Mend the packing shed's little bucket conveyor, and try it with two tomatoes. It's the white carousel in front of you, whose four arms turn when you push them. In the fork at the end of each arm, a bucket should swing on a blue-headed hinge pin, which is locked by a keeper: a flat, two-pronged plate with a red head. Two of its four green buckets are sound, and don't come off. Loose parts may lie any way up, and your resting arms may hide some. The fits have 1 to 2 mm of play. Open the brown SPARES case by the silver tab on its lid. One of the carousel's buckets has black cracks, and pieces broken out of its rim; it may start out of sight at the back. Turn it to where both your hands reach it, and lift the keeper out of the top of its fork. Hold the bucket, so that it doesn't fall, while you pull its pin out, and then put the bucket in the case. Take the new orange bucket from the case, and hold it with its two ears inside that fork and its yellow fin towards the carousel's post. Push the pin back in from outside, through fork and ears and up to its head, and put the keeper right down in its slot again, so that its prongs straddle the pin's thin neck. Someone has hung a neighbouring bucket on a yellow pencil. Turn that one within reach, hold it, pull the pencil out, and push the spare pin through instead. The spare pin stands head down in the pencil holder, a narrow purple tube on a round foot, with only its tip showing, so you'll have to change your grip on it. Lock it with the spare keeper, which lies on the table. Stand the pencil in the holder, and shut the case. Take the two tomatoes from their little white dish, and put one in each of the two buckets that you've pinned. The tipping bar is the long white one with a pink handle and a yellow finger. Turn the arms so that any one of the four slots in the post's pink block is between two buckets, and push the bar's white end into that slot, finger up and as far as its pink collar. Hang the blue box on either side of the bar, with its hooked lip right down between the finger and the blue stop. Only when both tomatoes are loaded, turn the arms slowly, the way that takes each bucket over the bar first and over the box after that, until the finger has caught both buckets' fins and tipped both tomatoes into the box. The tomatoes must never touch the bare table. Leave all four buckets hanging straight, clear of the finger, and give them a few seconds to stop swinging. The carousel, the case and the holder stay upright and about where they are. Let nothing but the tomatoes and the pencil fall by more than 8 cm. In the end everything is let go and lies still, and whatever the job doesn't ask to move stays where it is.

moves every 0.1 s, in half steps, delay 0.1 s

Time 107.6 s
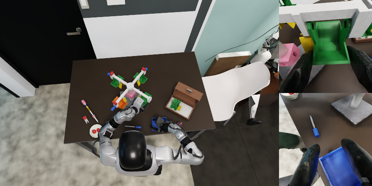C563 R518781334428561533532486594039e572738280 L506764368550549571582500442052e449751313

R428586486465466470500
R454570486471478470500
R485544487481490480500
R492520491490494490500
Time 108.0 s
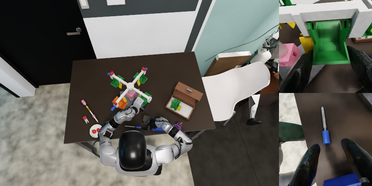C563 R505793334434575508512500599039e563746297 L506764368550549571582500442052e449751313

R500506494
R494496497
R494494500
R493494498
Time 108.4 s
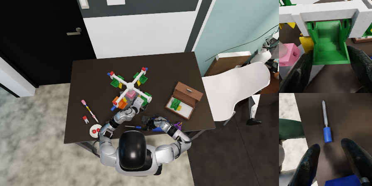C563 R505795333436577505511503599039e562746298 L506764368550549571582500442052e449751313

R496494499
R496496499
hold
hold
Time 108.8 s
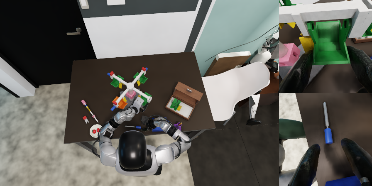C563 R505795333436577504510502599039e561747299 L506764368550549571582500442052e449751313

hold
R487512501501502496500
R476526501500502492500
R470538501500504489500
R474542502497506486500
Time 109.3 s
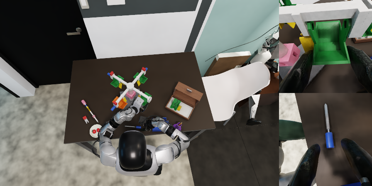C563 R501797333437578505509502600039e560748300 L506764368550549571582500442052e449751313

R487532501499506490500
R499518501499504493500
R506508500
R504506499
